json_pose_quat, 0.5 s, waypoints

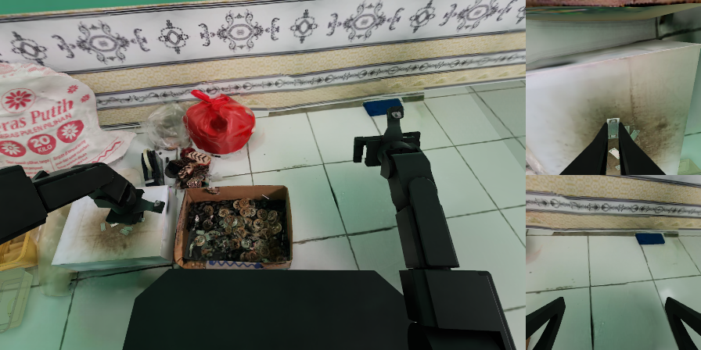R 611 -277 352, 85 -10 -52, -1 -99 17, 99. L 457 395 162, -7 3 -100, -100 5 7, 10. Base. Camera 218 25 835, 50 0 -86, 1 -100 1
{"right": {"position": [0.611, -0.277, 0.352], "rotation": [0.076, 0.872, 0.038, 0.482], "gripper": 0.099}, "left": {"position": [0.457, 0.395, 0.162], "rotation": [0.014, 0.690, -0.723, -0.034], "gripper": 0.010}, "base": [0.000, 0.000, 0.000]}

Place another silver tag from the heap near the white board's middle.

{"right": {"position": [0.611, -0.277, 0.351], "rotation": [0.075, 0.872, 0.038, 0.483]}, "left": {"position": [0.462, 0.443, 0.155], "gripper": 0.008}}
